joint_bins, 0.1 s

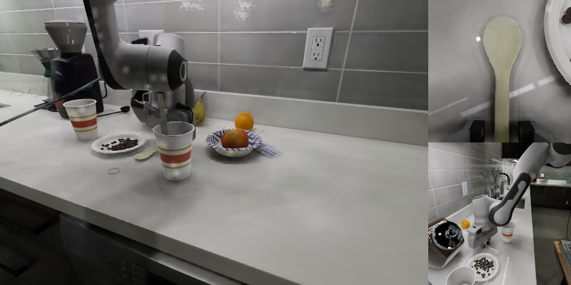R joints -29 39 31 -117 -29 142 -92, 563 31 13, -11 3 -99, 37 93 -1, 29. Camera 52 -349 296, 83 38 -41, 42 -91 0

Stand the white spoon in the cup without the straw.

128 128 128 127 128 129 128 75
